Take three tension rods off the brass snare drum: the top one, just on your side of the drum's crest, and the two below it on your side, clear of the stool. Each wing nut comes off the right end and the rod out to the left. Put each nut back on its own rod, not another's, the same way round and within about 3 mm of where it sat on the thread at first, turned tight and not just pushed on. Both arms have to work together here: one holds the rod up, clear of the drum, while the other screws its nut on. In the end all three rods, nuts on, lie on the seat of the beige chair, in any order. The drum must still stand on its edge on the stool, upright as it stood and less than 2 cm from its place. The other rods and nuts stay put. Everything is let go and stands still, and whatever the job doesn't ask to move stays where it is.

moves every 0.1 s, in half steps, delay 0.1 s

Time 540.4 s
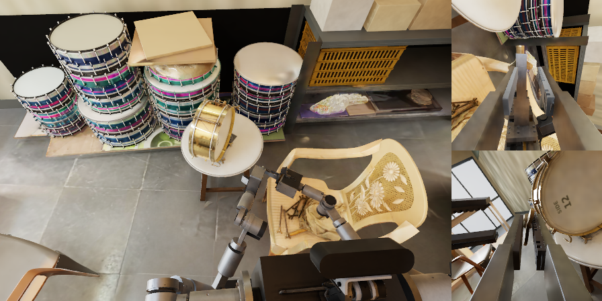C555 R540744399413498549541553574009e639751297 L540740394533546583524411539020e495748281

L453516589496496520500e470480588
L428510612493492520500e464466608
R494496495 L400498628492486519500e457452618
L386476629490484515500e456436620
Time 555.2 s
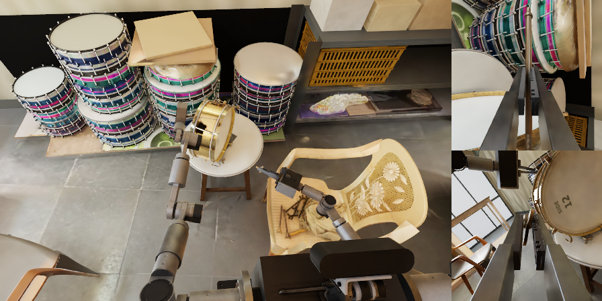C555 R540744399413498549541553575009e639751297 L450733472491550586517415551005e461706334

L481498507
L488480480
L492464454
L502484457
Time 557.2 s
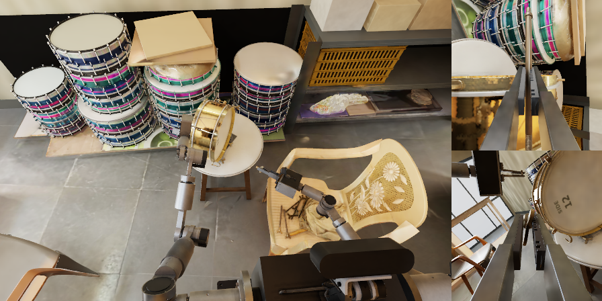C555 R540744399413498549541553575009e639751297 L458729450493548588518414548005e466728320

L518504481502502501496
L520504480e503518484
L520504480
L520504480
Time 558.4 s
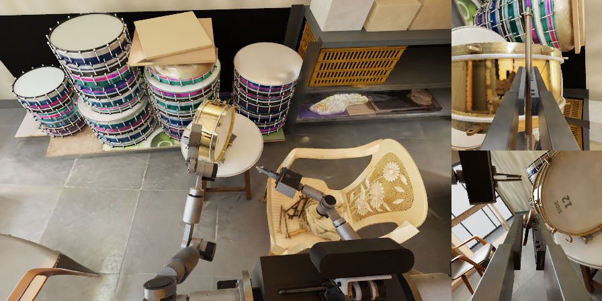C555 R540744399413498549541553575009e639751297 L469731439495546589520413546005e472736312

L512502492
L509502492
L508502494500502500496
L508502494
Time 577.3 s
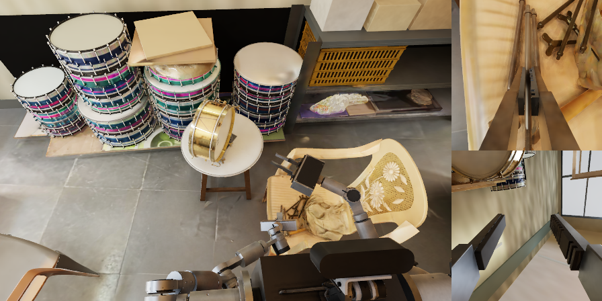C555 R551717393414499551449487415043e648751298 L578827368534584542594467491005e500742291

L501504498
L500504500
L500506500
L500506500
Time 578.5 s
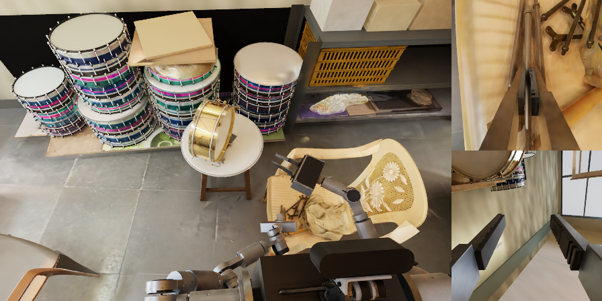C555 R551717393414499551449487415043e648751298 L579830367534584541594467490005e501742291

hold
hold
hold
hold
R500500500538502477500 L502500501500500500514
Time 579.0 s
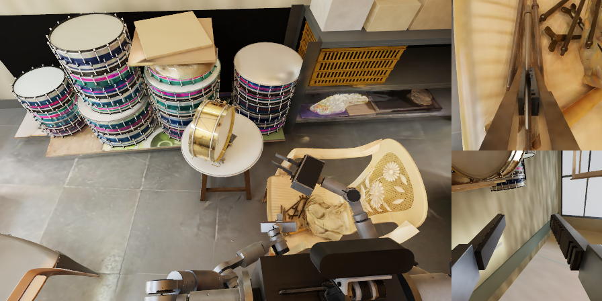C555 R551717393414499551449487415043e649751299 L579830367534584541594467490005e501741291

R500498500576502454500 L504498501500500500509
R500500500584502450500
R500500500584500450500
R500500500584500448500 L500496500
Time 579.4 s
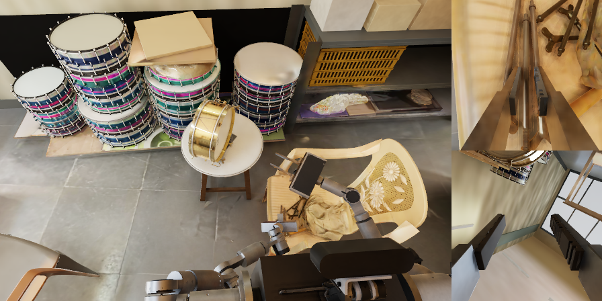C555 R551718393414499551457555428043e655750301 L580830368534584542594467490014e501741291

R502498501585502449500 L500490500
R502498501587502450500 L500484500
R502500501585502449500 L500482500
R502500501576500454500 L500478500
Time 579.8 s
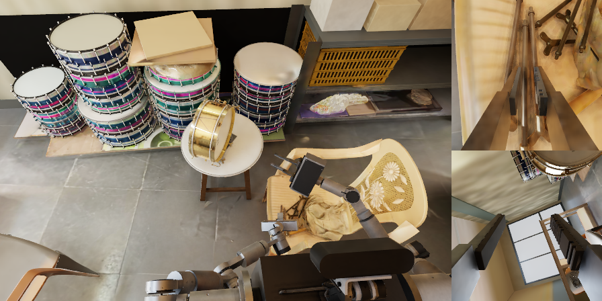C555 R551718393414499552483595474043e661748305 L579827368534584542594467491014e501742291

R500500500565500461500 L501474498
R502500501553502469500 L501476498
R502500501542500475500 L498476499
R502498501537500479500 L498474499
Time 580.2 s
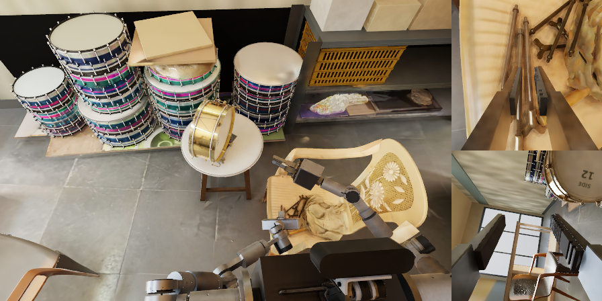C555 R551718393414499551510597520043e666746308 L579822368534584542594467491014e500743289

R500498500535500480500 L501474498
R500500500534500479500 L501472498
R500498500532500480500 L500472500
R500498500531502482500 L498472499500500500540
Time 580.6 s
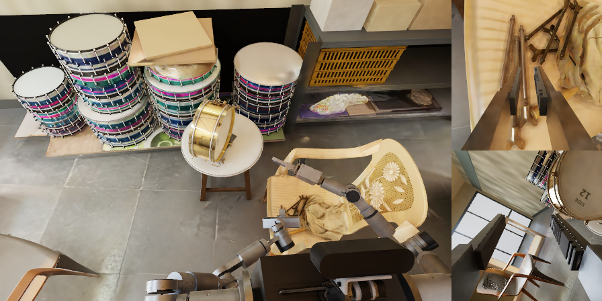C555 R551718393414499551525586544043e669744310 L579816368534584542594467491014e500743288

R500500500527502484500 L498474496500500500540
R500500500527500484500 L498474496500500500536
R500500500526500485500 L497472497500500500522
R500500500524500487500 L497474497500500500509
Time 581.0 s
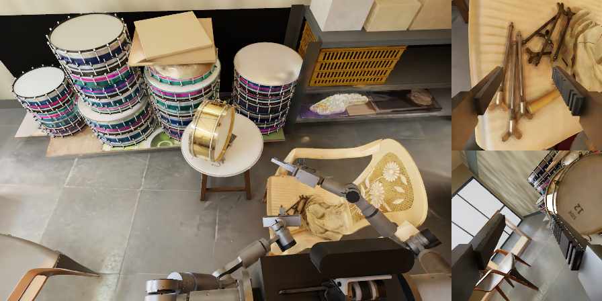C555 R551718393414499551535571561043e671742312 L579810367534584542594467491054e500744287

R500498500524500487500 L498476496
R502498501522500487500 L500478497
R502500501511500493500 L501488498e508500491
R500500500510500495500 L500490497e509500489
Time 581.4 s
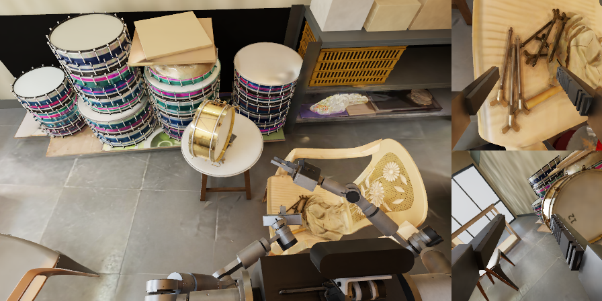C555 R551718393414498551541557572043e673741314 L578806367534584542594467491059e500744287

R498500499515500492500 L500486497
R500498500516500490500 L500484500
R500498500515500492500 L498486499
R500498500511500493500 L498486499
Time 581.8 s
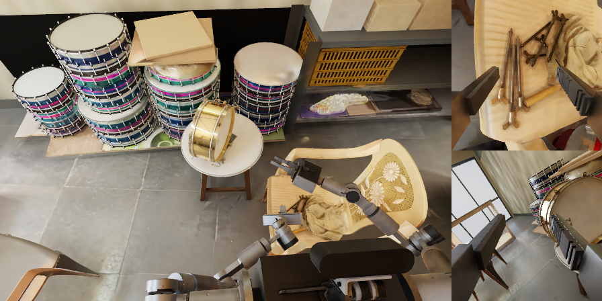C555 R551718393414498550544546577043e674740314 L578803366534584542594467491059e500744285

R500500500510500495500 L500488497
R500500500511500493500 L501490498
R500500500510500495500 L500492500
R500498503508500496500 L500492500
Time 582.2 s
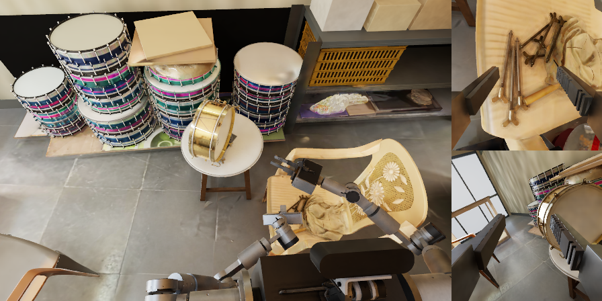C555 R551718393414498550546538580043e675739315 L578801366534584542594467491059e501744285

R499498502507500495500 L500492497
R500498500507500495500 L498492499
R500500500505500497500 L500494500
R500500500505500497500 L500494500
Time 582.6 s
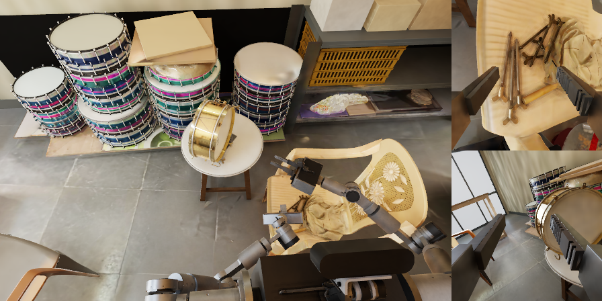C555 R551718393413499550547532582043e675738316 L577799366534584542594467491059e501744285

L500494500
R500500500504500498500 L501496498
R500500500505500497500 L501494498
R500500500505500497500 L500494500
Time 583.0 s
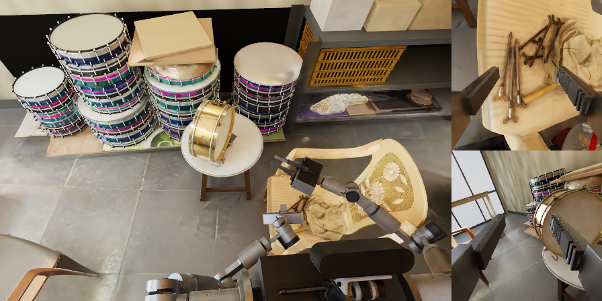C555 R551718393413499550548528583043e676738316 L577798366534584542594467491059e501744285

L500496500
R500498500504500498500 L501496498
R500498500505500497500 L501494498
R500500500505500497500 L500494500
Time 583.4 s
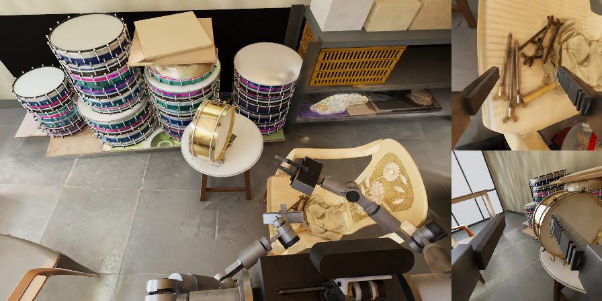C555 R551718393413499550548525584043e676738317 L577797366534584542594467491059e501744285

L500496500
R500500500504500498500 L500496500
hold
hold
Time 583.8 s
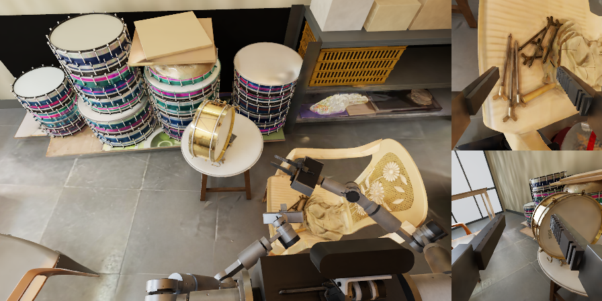C555 R551718393413498550549521585043e677737317 L577796366534584542594467491059e501744285

hold
hold
L492498509500496497500e496502502
L469492537498482487500e483506504
L435482574496464473500e469512505
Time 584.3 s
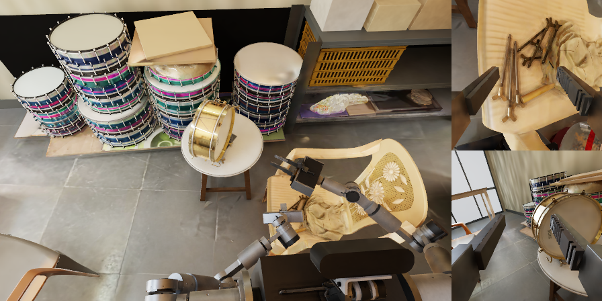C555 R551718393413498550549521585043e677737317 L576796367535584542593464494059e500745285

L394468607497448463500e454518508
L355448631501436456500e444518510
L318424647507430451500e437516510
L287402647513428451500e434514510
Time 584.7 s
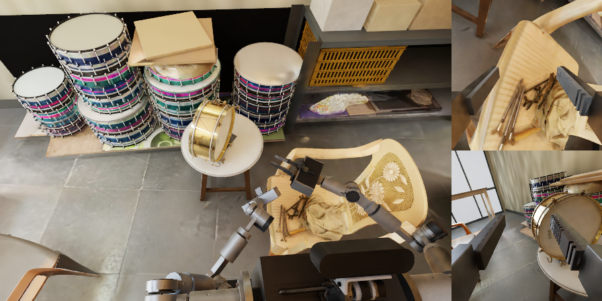C555 R551718393413498550549521585043e677737317 L551786391538573557574439529059e490748286

L270384633520430451500e436510511
L270372607526438457500e441508508
L289376576525448464500e449504507
L335396546522462474500e461502506
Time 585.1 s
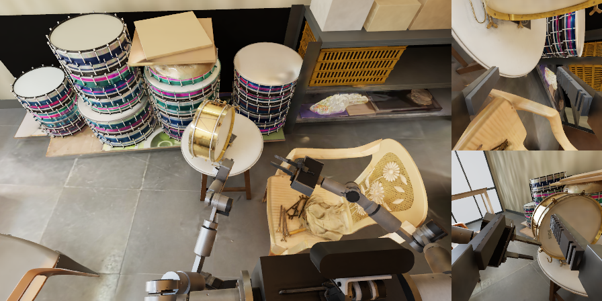C555 R551718393413498550549521585043e677737317 L503761417525551582529415544059e478750288

L403434522514478486500e476502503
L465476507505492494500e492500501
L493496502
hold
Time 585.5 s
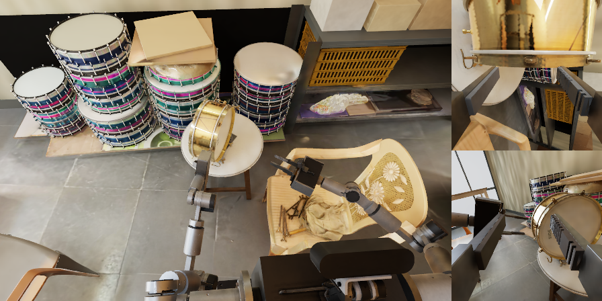C555 R551718393413498550549521585043e677737317 L485750422517541589514409539059e473750289

hold
hold
hold
R500500500520500488500 L502504510500500500463
R500498500542502475500 L503508521502500501463
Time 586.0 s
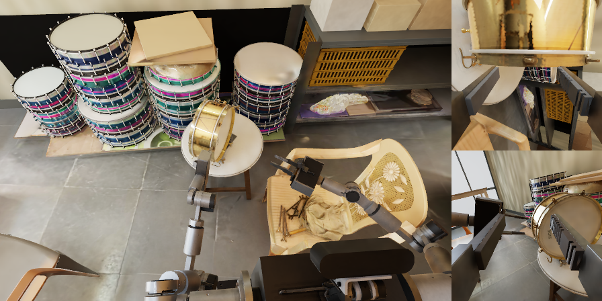C555 R551718393413498550549517586043e677737317 L486750422518541589514409539054e473750289

R502498501547502472500 L504510527502500501473
R500500500541500477500 L503508521500500500486
R500500500538500477500 L503508521500500500495
R500500500539500475500e498502499 L502508523
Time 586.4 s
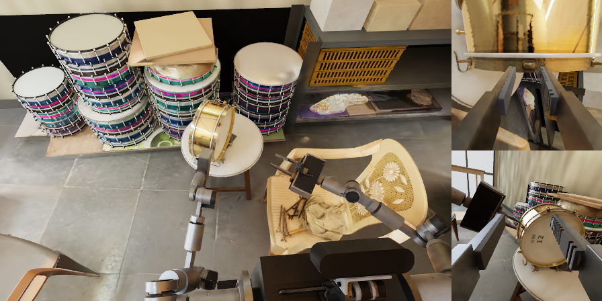C555 R551718393413499550549480585043e680733320 L486752427517541590515409539024e473749292

R502500501539500475500e495506496 L503506521
R502502501532502480500 L504506519
R500500500527500484500 L503506515
R498500499514500493500 L501502508
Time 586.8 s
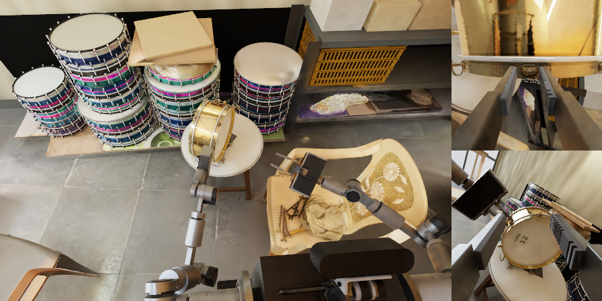C555 R551718393413499550544450575043e680733320 L487754431517541590515409539023e473748295

Re495508493
Re495508493 L500500500500500500477
L500500500500500500477
L500500500500500500487
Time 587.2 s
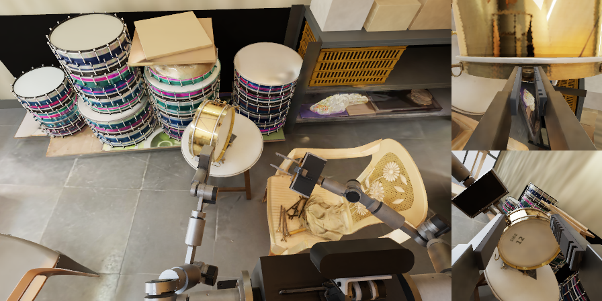C555 R551718393413499550543447573043e680733320 L487754431517541590515409539013e473747295

L500500500500500500487
L500500500500500500487
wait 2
L493500499500504500490
L487500500500506500490
L485500503500506500490
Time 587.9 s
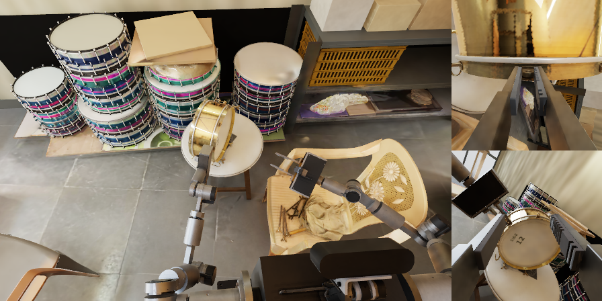C555 R551718393413499550543447573043e680733320 L487754431519541589515409538013e471747295

Re488516487 L487500502500506500490
Re486518486 L487500502502506501490
L489500501
L489500501500504500490
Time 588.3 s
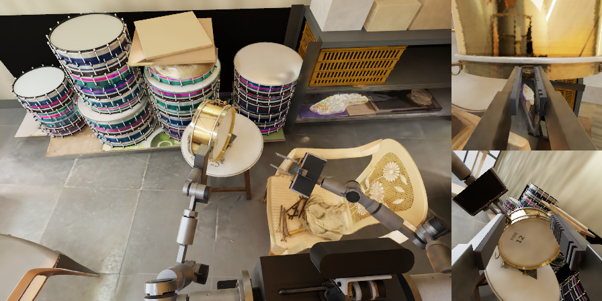C555 R551718393413499550543447573043e679735319 L485754432523540588516409537013e465747296

L492500501
L492500501499504502490
L492500501
L493500502502502501490
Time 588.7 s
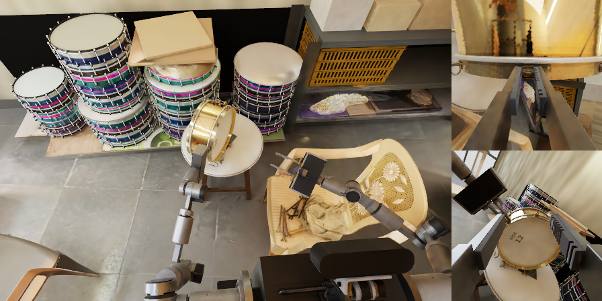C555 R551718393413499550543447573043e679735319 L483754432526541588517409537013e461747297

Re492510491 L496500502
Re491510492 L494500500500504500490
L494500500
L493500502
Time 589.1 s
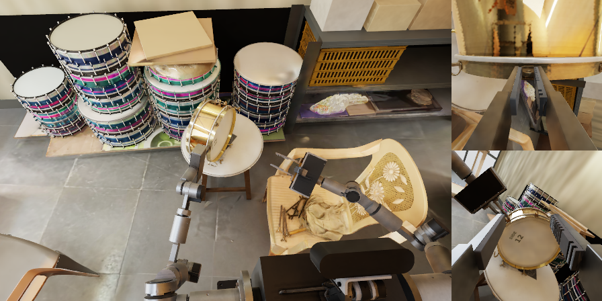C555 R551718393413499550543447573043e678736318 L482754432528540587518409537013e458746297

L494500500502502501490
L494500500
L493500502499502502490
L493500502499504502490
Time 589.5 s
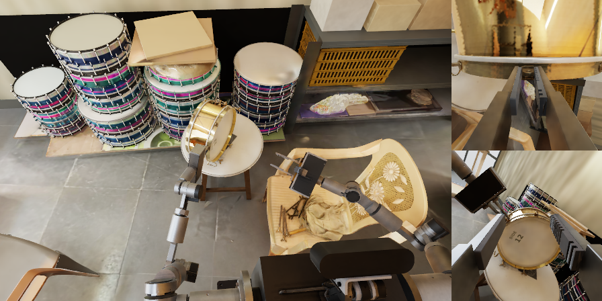C555 R551718393413499550543447573043e678736318 L481754432529540587518409536013e456746297

L494500500
L494500500
L494500500500502500490
hold
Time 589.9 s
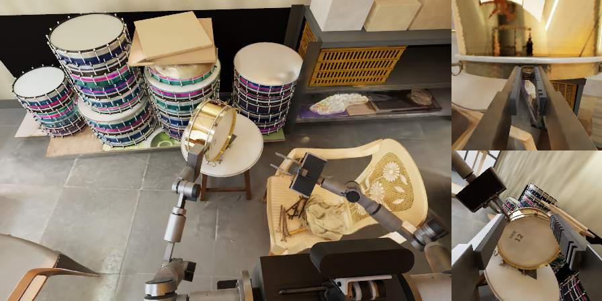C555 R551718393413499550543447573043e678736318 L480754432530541586519409536013e454745298

hold
hold
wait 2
L500500500500500500514
L500500500500500500511
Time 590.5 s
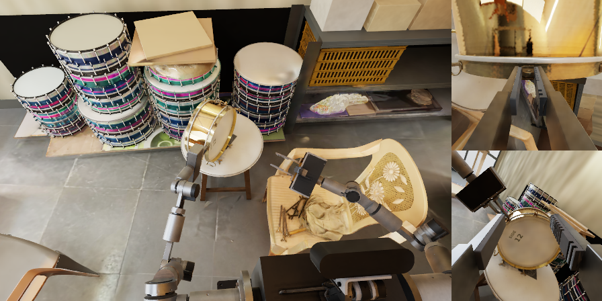C555 R551718393413499550543447573043e678736318 L480754432530541586519409536016e453745298

L500500500502500501507
hold
hold
hold
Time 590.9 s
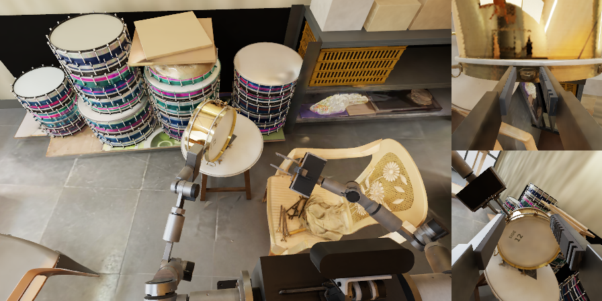C555 R551718393413499550543447573043e678736318 L479753433530540586520409536024e453746297

L492482475
L483464449
L478456442500500500540
L480452444498500499540
L480450446498500499535
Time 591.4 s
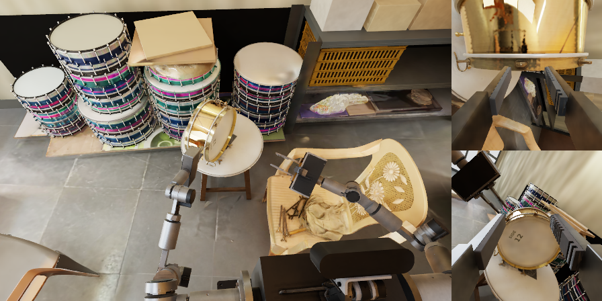C555 R551718393413499550543447573043e678736318 L476745423530540586520409536040e450747293

L481450448500500500522
L480450446500500500509
L481450445
L490472468
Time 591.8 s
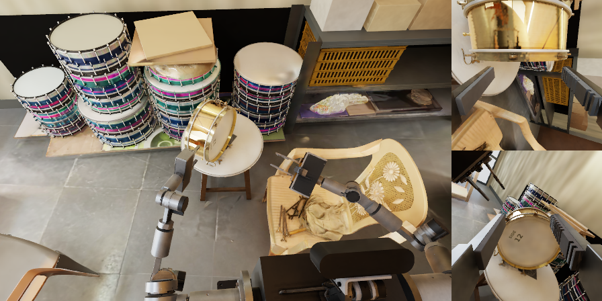C555 R551718393413499550543447573043e678736318 L472734411530541586520409536069e445748290

L498494493
hold
hold
hold
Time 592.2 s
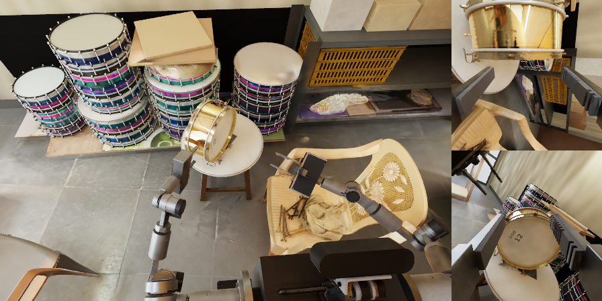C555 R551718393413499550543447573043e678736318 L471732409530540586520409536069e444747289

hold
hold
hold
hold
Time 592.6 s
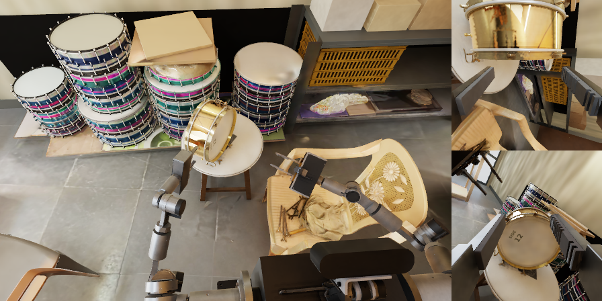C555 R551718393413499550543447573043e678736318 L471732409530540586520409536069e444747289

hold
hold
hold
hold
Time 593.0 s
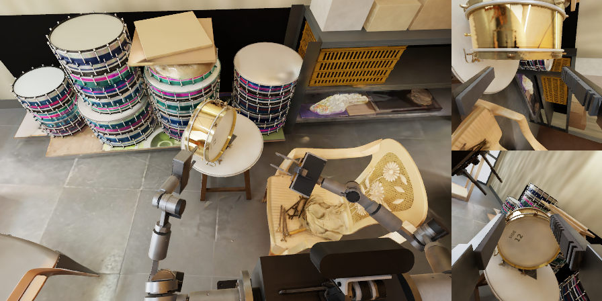C555 R551718393413499550543447573043e678736318 L471732409530540586520409536069e444747289

hold
hold
hold
hold
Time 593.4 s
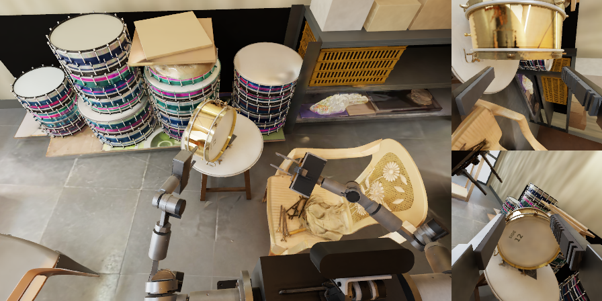C555 R551718393413499550543447573043e678736318 L471732409530540586519409536069e444747289

done
